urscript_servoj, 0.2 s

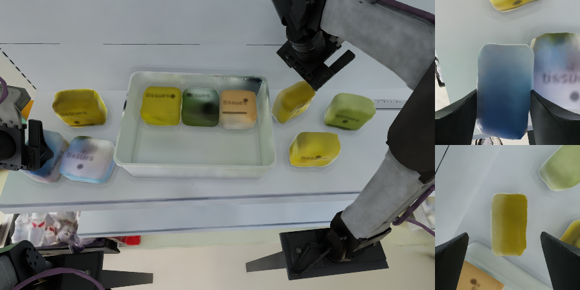R joints 14 105 90 -62 38 71, 387 -294 159, 32 -55 -77, -88 -48 -2, 85. L joints 15 60 32 -24 17 24, 257 342 92, 65 -13 -75, -24 -97 -4, 56. Camera -32 -10 618, 46 -9 -88, -10 -99 5
servoj([0.2394, 1.8277, 1.5698, -1.0868, 0.6608, 1.2438]) # right
rq_move(4) # right
servoj([0.2605, 1.0460, 0.5602, -0.4129, 0.2997, 0.4186]) # left
rq_move(91) # left

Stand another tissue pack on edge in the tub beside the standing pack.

rq_move(1) # right
servoj([0.2605, 1.0460, 0.5602, -0.4129, 0.2996, 0.4201]) # left
rq_move(137) # left
